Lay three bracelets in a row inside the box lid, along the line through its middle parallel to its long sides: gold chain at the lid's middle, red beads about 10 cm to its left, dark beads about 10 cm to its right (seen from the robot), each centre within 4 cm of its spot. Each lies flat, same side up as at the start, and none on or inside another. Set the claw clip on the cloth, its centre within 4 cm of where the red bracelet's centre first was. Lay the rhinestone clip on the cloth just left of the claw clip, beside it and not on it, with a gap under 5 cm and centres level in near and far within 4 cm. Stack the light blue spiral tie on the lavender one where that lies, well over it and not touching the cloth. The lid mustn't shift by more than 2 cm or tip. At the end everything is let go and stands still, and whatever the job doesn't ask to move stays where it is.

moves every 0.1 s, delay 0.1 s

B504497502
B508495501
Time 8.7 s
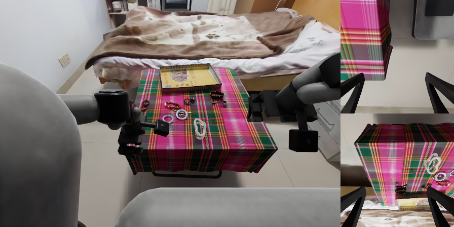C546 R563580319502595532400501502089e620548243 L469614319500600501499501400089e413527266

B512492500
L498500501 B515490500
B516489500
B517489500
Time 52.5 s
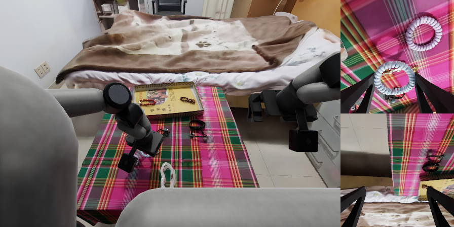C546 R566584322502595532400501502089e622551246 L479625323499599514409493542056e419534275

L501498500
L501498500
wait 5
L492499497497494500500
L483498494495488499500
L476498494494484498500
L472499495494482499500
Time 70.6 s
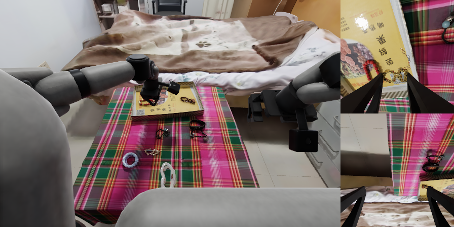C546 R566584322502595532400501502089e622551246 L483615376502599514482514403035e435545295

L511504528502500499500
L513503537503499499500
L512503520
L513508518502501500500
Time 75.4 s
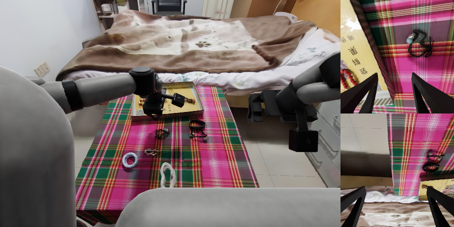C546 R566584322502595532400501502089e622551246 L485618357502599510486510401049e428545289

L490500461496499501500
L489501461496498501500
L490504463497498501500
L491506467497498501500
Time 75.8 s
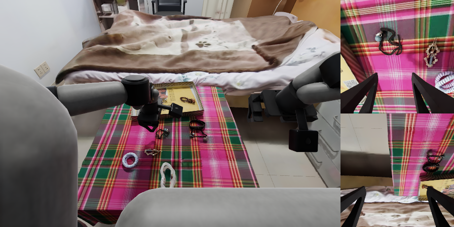C546 R566584322502595532400501502089e622551246 L482618343501600506487506401049e423541283

L493507472497498501500
L494507476497499500500e496491492
L496505482e498490494
L495504488498499501500
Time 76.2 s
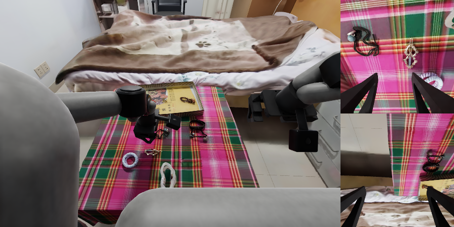C546 R566584322502595532400501502089e622551246 L480621332501600502489502401049e420539279

L497503493
L498505491
L499505491
L498504492
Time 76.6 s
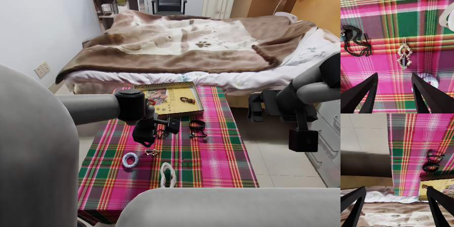C546 R566584322502595532400501502089e622551246 L480623330501600502488502401049e420538278

L498504492499499500500
L498504492
L498504492e502493500
L498503492498499501500e502492501
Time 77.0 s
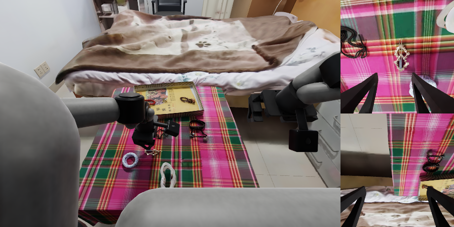C546 R566584322502595532400501502089e622551246 L480625327501600501489501401049e420538277

L497500497
L499498502
hold
hold
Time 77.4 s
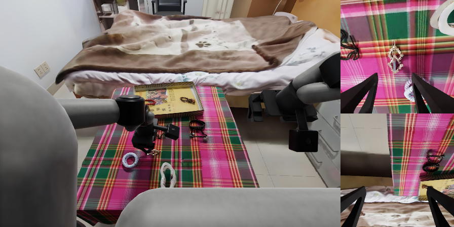C546 R566584322502595532400501502089e622551246 L480625326501600500489500401049e420537278

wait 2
L497507500500502500500
L495514500500503500500
L496512499
L498512496499502500500
L500512498
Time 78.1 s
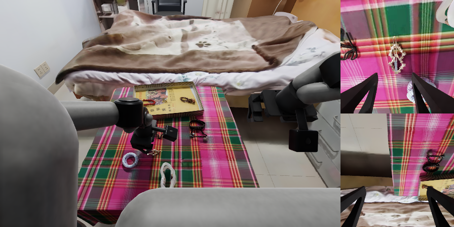C546 R566584322502595532400501502089e622551246 L478628327500600501486501401049e420538278

L500514498
L502510497
L503508497
L502507498
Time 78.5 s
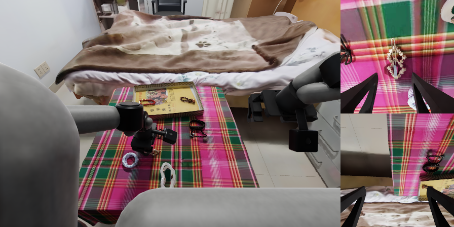C546 R566584322502595532400501502089e622551246 L478632327500600500486500401049e420540278

L501507498
L501506498
L501506498
L502506498
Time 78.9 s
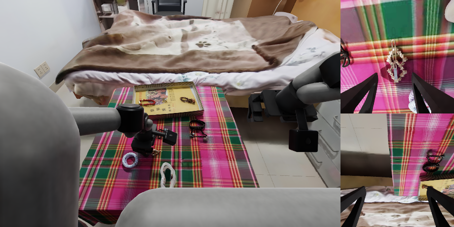C546 R566584322502595532400501502089e622551246 L478633327500600501486500401049e421541278

L502506498
L502505498
L501505498
L501504498
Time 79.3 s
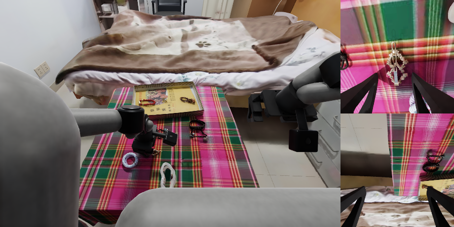C546 R566584322502595532400501502089e622551246 L478635327500600500486500401049e421542279

L501503498
L501502498
L502502498
L502502498
L501502498
L501502498
L501502498
L501502497
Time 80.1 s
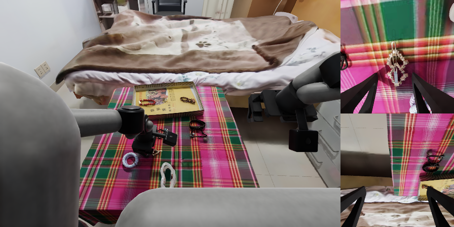C546 R566584322501595532400501502089e622551246 L478635327500600501486501401050e421542279

L501502497
L501502497
L501502497
L501502498
L501501497499501500495
L501500497499501500495
L501500498500501500490
L501500499500500500490
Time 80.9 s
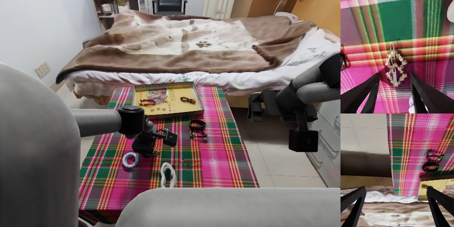C546 R566584322502595532400501502089e622551246 L478635327500600500485500401044e421542279

L500500499500500499490
L500500499500500499490
L500500499500500500490
L500500500500500500490
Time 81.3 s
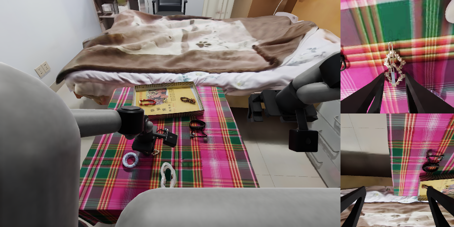C546 R566584322502595532400501502089e622551246 L478635327500600500485500401029e421542278

L500500500500500500490
L500500499500500500495
L500500500500500500495
L500496500500500500495
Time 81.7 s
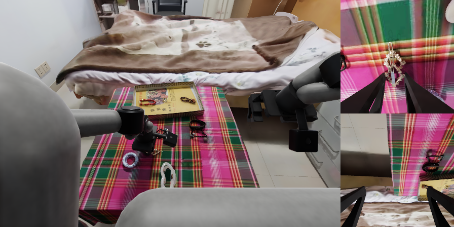C546 R566584322502595532400501502089e622551246 L478635327500600501485501401028e421542278

L500491500500500500505
L499481500
L499472500
L499470501
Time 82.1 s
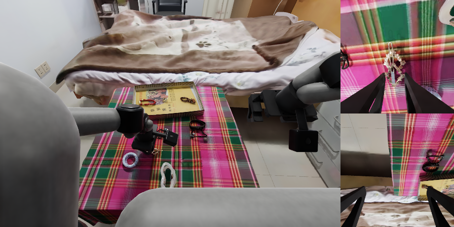C546 R566584322502595532400501502089e622551246 L479632326501600500484500401028e420540278

L498473502
L497483501
L497492501
L498497500
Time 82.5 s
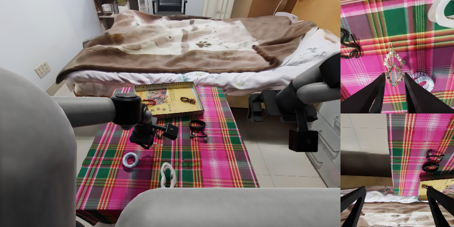C546 R566584322502595532400501502089e622551246 L478624327501600501483501401028e420535276

L499497500
L499497500
L499497500
L499498500
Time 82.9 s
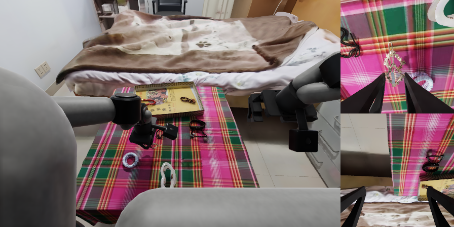C546 R566584322502595532400501502089e622551246 L478624327501600500484501401028e420535276

hold
hold
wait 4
L494500504500508500500
L488500507500515500500
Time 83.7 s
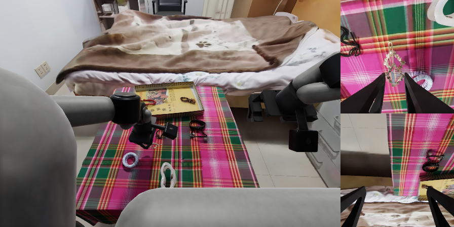C546 R566584322502595532400501502089e622551246 L478623326501600500482500402028e419534275

L481501512500518501500
L478502512500518501500
L480502511500519501500
L481501512501519501500
